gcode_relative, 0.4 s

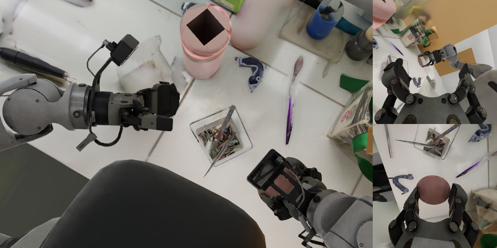R 312 -130 95, 14 52 -84, 98 -22 3, 74. L 317 84 247, 44 -90 4, -43 -17 89, 120. Camera 168 -11 1183, 14 8 -99, 48 -88 0

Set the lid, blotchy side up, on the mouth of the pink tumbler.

T1 G91 G1 X-7.7 Y32.2 Z39.2 A11.6 B-3.0 C-2.0 S60.1
T2 G91 G1 X-5.1 Y-7.2 Z3.9 A-3.7 B2.3 C-3.4 S113.9
